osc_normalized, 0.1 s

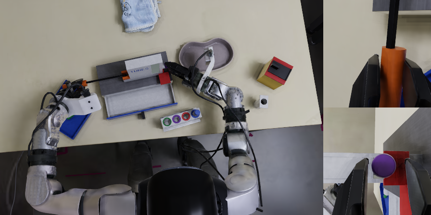R 367 -7 78, 54 84 -10, 1 -13 -99, 28. L 331 260 74, 69 -29 -66, -71 -10 -70, 18. Camera 114 31 921, 15 -1 -99, -7 -100 0

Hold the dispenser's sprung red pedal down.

[0.000, 0.000, 0.000, 0.000, 0.000, 0.000, 0.30, 0.000, 0.000, 0.000, 0.000, 0.000, 0.000, 1.00]
